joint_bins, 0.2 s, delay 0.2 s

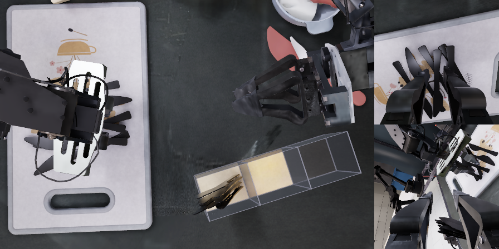R joints 8 -23 59 4 -22 61, -51 -75 225, -11 97 -23, 47 -16 -87, 26. L joints -12 11 28 1 51 179, -67 116 36, 0 0 -100, -99 15 0, 20. Camera -116 -2 709, 7 -2 -100, 0 -100 2

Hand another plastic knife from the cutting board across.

122 138 129 134 105 146 100 128 128 128 128 128 128 78
